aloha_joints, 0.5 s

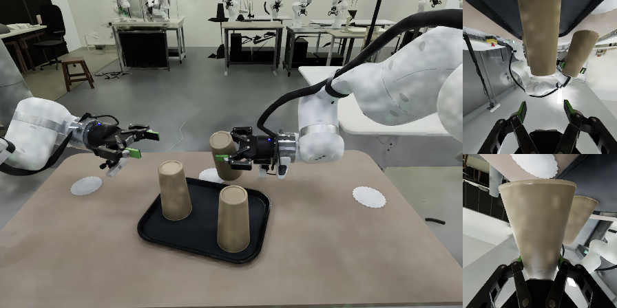R joints 12 18 7 -120 105 109 21, 550 3 172, 9 100 -4, -93 7 -35, 71. L joints -4 15 10 -117 -76 72 -44, 479 173 226, -30 -96 -1, 96 -30 0, 87. Camera -85 -31 577, 83 -1 -56, -1 -100 0
[-0.078, 0.260, 0.170, -2.048, -1.325, 1.262, -0.764, 1.00, 0.209, 0.315, 0.117, -2.089, 1.826, 1.898, 0.367, 0.82]

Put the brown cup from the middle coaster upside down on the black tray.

[-0.078, 0.260, 0.170, -2.048, -1.325, 1.262, -0.764, 1.00, 0.152, 0.172, 0.110, -2.305, 1.774, 1.781, 0.589, 0.35]
